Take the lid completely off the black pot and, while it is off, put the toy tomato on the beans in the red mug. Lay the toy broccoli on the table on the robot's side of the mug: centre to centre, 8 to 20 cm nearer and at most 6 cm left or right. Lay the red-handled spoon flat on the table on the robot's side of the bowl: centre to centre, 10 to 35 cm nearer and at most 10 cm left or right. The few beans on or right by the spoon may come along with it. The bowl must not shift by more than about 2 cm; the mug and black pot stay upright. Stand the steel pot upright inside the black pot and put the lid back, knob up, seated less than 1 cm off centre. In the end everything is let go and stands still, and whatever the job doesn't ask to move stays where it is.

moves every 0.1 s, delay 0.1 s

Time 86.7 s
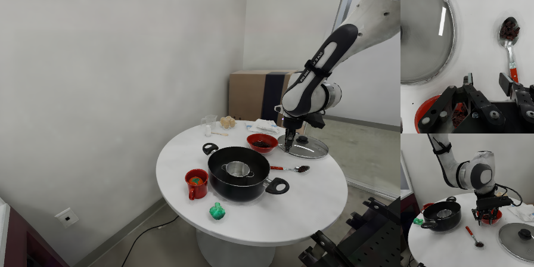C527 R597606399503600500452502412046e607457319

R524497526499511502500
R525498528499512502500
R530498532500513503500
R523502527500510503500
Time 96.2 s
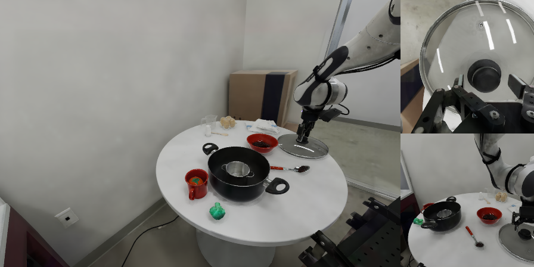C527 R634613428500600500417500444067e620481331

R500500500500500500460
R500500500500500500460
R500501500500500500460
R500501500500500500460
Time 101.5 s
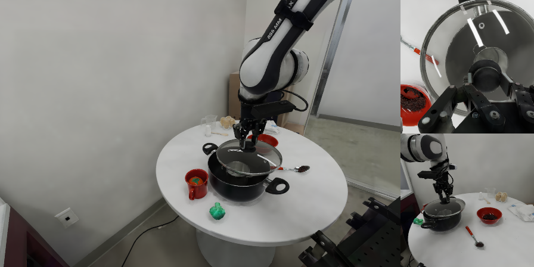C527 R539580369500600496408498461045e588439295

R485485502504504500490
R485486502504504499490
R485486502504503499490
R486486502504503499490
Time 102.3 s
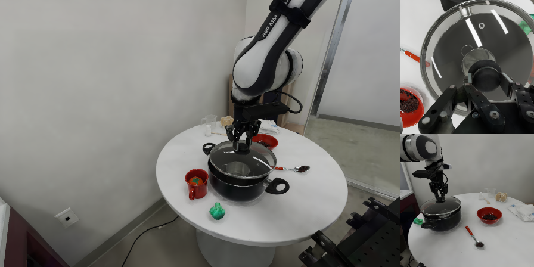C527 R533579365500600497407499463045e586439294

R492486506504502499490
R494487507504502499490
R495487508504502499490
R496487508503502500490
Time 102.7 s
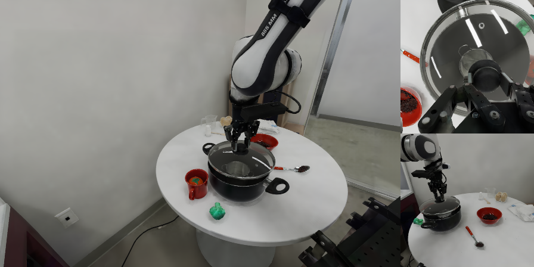C527 R531579364500600497407499463045e586439293

R496487508503502500490
R497488508503502500490
R497491506
R498495505
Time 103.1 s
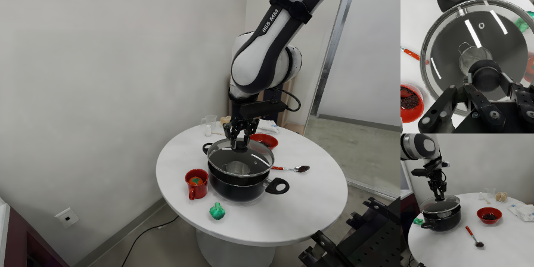C527 R531577365499600499407499465045e586438292

R500499503
R501502502
R501503501
R500503501
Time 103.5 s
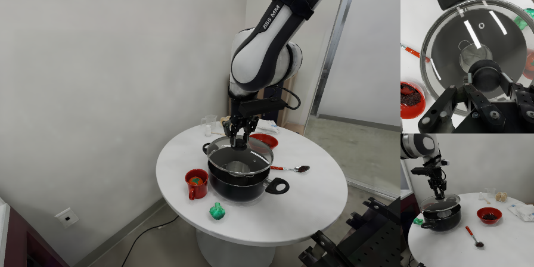C527 R531575366500600501406500465045e586438291

R499503500
R499503500
R499503500
R499503501
R499502501
R499501501
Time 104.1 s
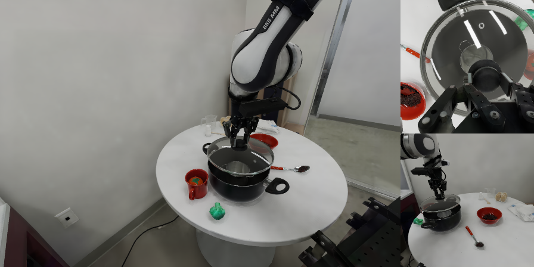C527 R531576366500600500406500465045e586438291

hold
hold
hold
hold
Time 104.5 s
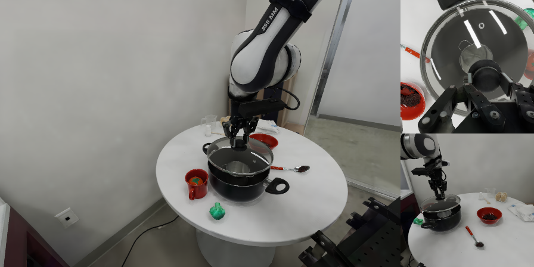C527 R530576366500600500406500465045e586438292

hold
R500509500
R500517501
R500519501
R499521503
R498520505
R497518505
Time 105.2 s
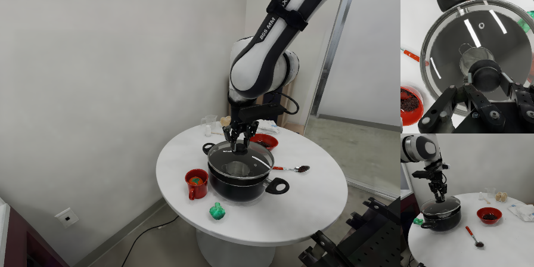C527 R531581365501600498406500465045e585440294

R497515505
R497512505
R497511504
R498511504
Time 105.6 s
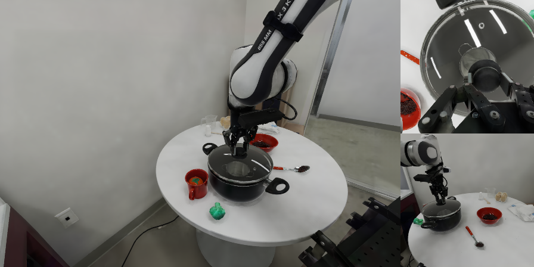C527 R531585366501600498407500464045e583442297

R498511504
R498509503
R498506503
R498505503
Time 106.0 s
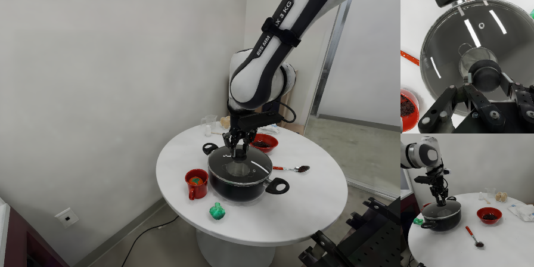C527 R531587366501600498407500464045e583443298

R499504503
R499504503
R499504502
R500504500
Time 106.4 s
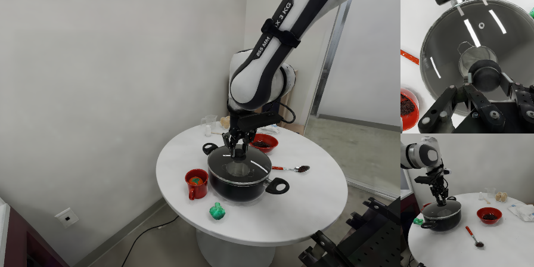C527 R530587366500600499407500464045e582443298

R501503500
hold
hold
hold
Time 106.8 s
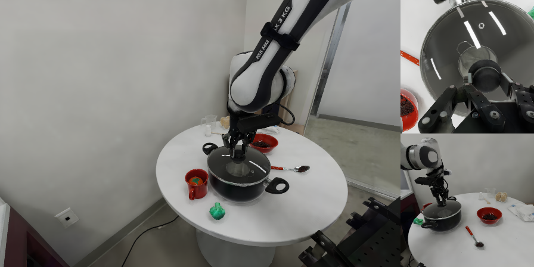C527 R530588367500600500406500465045e582443299

R501499499500500500525
R501498499500500500525
R501498499500500500525
R502498497500500499518
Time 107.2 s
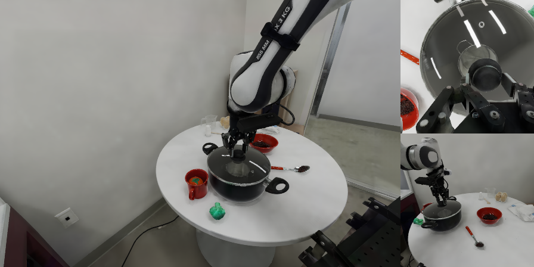C527 R530588367499600500406500465057e582443299

R501485495499500499509
R501471495
R503450491
R504434487
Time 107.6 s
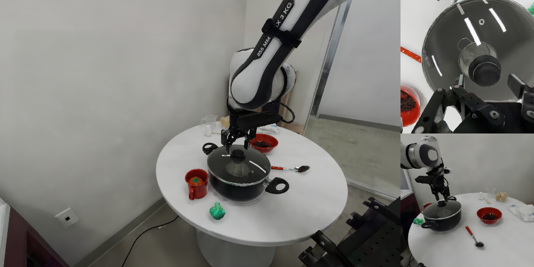C527 R530586368499600502406500465071e582443298

R506432479
R507437471
R507459473497499500500
R506479477497499500500
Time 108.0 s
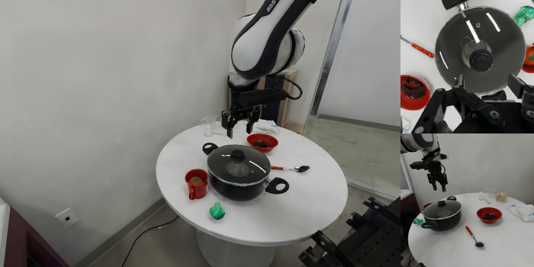C527 R531566367500600503406501466071e588435287

R504493483496499501500
R502501487496499501500
R500502489496499501500
R499501491496498501500
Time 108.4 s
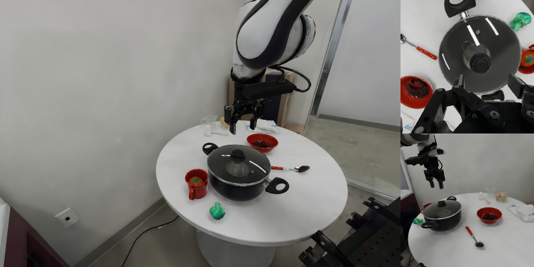C527 R532563364501600503406502466071e591433281

R499500493497498500500
R499499496
R500498499
R501498501
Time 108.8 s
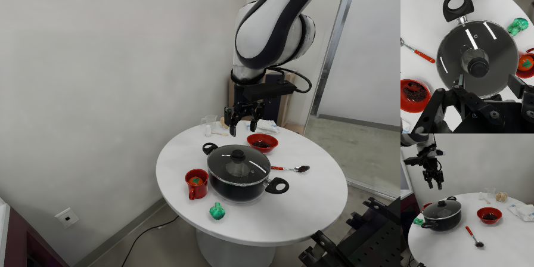C527 R532563362500600501406501465071e591433281

R501498502
R501499502
R500499502
hold
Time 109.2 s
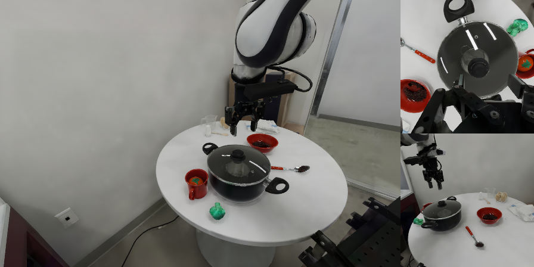C527 R532563362500600500406500465071e591432281

hold
hold
hold
hold
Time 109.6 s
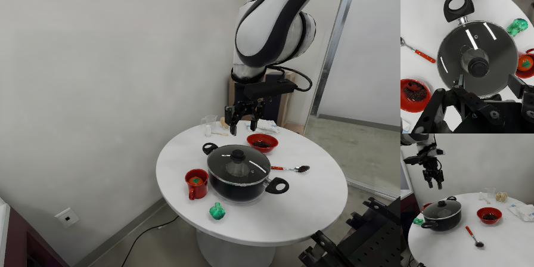C527 R532562362500600500406500465071e591432281

hold
hold
hold
hold
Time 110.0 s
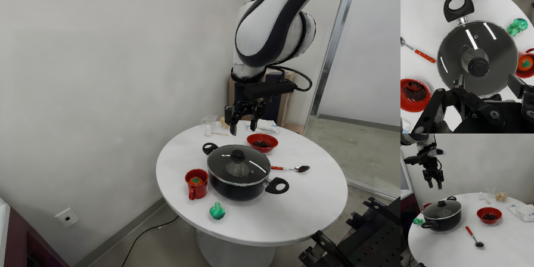C527 R532562362500600500406500465071e591432281

hold
hold
hold
hold
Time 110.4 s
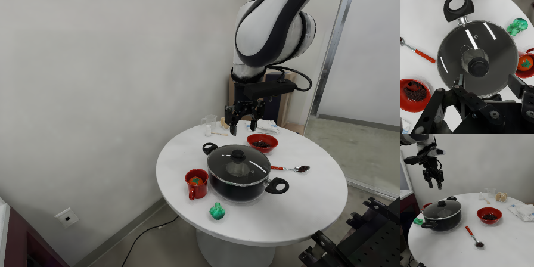C527 R532562362500600500406500465071e591432281

done
